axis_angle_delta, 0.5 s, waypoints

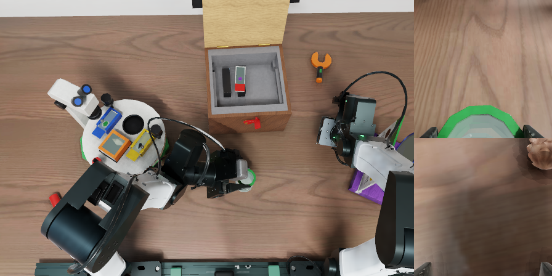R 367 -294 38, 53 -9 -84, -19 -98 -2, 55. L 228 -51 76, 2 -90 -43, -100 -2 0, 44. Camera 19 23 914, 35 2 -94, 0 -100 -2

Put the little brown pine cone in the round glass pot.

right position: 4.1 -3.8 2.8; rotation: -0.16 -0.18 -0.97 12.3; gripper: 5.3
left gripper: 3.8
